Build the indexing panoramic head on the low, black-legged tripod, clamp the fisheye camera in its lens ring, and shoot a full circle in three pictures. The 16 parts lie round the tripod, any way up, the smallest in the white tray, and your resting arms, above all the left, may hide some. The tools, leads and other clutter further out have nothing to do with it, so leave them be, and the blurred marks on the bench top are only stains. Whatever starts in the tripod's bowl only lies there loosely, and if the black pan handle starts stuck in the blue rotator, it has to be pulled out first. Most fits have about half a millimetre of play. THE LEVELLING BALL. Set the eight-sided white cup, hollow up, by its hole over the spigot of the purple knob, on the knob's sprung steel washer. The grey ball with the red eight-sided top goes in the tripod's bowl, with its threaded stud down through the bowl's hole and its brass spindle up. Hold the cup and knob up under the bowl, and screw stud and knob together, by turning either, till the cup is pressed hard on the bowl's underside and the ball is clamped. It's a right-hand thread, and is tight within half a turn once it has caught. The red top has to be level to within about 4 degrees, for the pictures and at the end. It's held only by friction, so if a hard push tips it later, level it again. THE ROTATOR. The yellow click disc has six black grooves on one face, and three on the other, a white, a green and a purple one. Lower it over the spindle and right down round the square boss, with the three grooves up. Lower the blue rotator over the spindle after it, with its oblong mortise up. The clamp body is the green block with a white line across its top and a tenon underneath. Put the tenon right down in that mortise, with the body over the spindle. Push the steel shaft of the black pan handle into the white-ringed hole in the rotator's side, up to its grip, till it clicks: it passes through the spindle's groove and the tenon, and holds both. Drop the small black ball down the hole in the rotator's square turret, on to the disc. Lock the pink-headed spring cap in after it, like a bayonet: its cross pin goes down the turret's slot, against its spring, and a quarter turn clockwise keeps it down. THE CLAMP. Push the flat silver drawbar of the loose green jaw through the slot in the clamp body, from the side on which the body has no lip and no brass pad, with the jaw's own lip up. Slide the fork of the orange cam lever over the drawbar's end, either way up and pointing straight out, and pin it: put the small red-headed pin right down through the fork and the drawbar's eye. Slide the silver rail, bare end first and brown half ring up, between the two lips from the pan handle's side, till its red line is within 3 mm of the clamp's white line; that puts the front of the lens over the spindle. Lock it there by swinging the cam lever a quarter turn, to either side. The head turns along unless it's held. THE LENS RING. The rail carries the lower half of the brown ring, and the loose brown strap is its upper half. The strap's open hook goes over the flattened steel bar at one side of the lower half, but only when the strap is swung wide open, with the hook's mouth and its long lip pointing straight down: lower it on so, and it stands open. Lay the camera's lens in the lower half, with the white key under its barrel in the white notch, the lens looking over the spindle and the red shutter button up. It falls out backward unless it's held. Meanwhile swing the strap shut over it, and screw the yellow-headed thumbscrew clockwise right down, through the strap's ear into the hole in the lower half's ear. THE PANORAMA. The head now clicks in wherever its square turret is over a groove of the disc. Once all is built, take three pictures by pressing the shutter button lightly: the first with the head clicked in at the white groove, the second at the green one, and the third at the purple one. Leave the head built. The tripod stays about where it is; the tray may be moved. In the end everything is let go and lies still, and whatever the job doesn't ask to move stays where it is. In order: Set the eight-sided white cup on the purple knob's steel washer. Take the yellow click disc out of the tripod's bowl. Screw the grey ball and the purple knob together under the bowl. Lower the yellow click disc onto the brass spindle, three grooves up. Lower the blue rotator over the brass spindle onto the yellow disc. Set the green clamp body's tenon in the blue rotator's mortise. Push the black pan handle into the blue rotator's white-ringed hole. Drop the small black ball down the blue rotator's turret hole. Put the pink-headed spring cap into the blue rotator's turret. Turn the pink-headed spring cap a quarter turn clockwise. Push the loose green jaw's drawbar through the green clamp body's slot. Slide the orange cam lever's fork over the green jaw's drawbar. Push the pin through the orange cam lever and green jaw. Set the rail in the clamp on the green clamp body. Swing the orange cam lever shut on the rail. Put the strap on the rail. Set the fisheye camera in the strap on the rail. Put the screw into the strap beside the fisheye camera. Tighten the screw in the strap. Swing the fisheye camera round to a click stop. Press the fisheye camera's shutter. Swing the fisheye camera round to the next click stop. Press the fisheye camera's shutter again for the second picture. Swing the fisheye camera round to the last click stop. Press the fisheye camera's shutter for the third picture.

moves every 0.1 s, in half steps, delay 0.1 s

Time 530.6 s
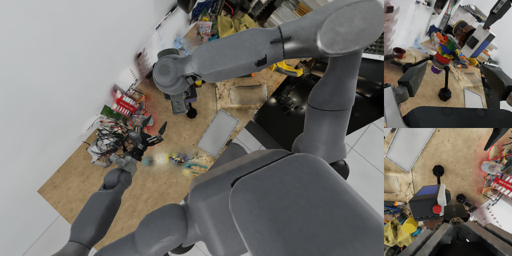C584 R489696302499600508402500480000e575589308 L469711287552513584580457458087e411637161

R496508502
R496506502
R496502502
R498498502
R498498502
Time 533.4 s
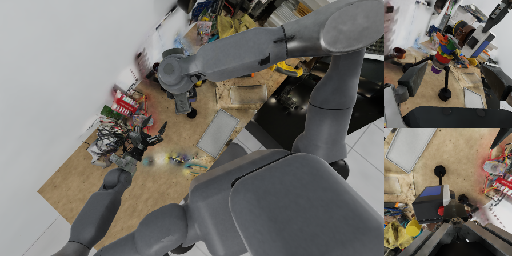C584 R492697303498600507402499481000e578589309 L469711287552513584580457458087e411637161

R526502500
R532502502
R536502504
R540502505
R543502507
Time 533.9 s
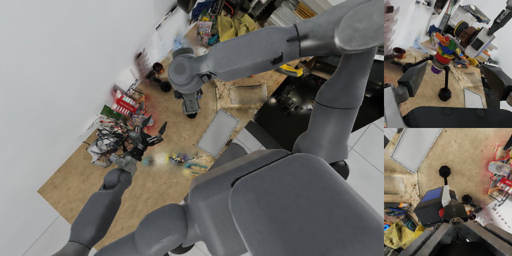C584 R500697303498600507402499481000e585589310 L469711287552513584580457458087e411637161

R543502511
R541500513
R539500515
R539500517e535486488
R538502522e533484486
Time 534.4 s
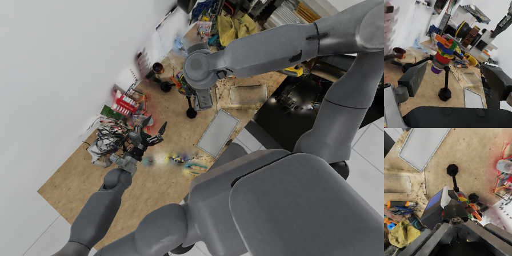C584 R508697306498600507402499481000e594589309 L469711287552513584580457458087e411637161

R536500526
R534500528
R532500528
R530502530
R528502532
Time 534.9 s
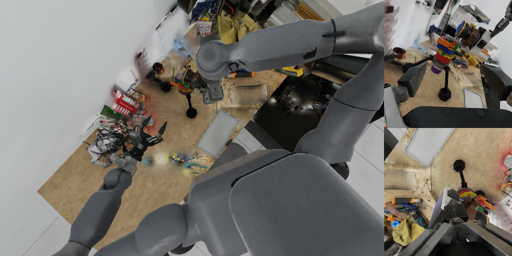C584 R516697312498600507402499480000e602588308 L469711287552513584580457458087e411637161

R526502534e522496493
R523500539e517494491
R519500541
R517500541
R515500539
